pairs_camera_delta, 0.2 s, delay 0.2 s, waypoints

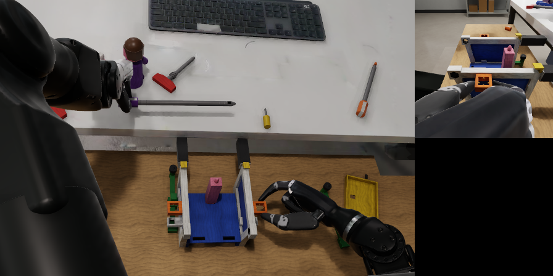R 101 128 842, -98 17 12, -8 -82 56, 23, tips -22 92 167, -23 137 174, -27 102 120, -46 104 116, -64 103 111. L -144 -67 845, 14 56 82, -12 -81 57, 16, tips -5 95 163, -4 134 173, 7 99 121, 26 105 118, 44 109 116. Camera 713, 14 -57 -81

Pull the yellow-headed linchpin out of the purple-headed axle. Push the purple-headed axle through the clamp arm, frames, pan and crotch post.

R: position x=-1 y=+1 z=+0 rotation rx=+0.3 ry=+0.0 rz=-0.2 grip=-23 thumb thumb_x=+0 thumb_y=+0 thumb_z=+0 | L: position x=-58 y=+29 z=-15 rotation rx=-0.9 ry=+0.1 rz=-5.9 grip=-16 thumb thumb_x=+0 thumb_y=+0 thumb_z=+0 index index_x=+0 index_y=+0 index_z=+0 middle middle_x=+0 middle_y=+0 middle_z=+0 little little_x=+0 little_y=+0 little_z=+0
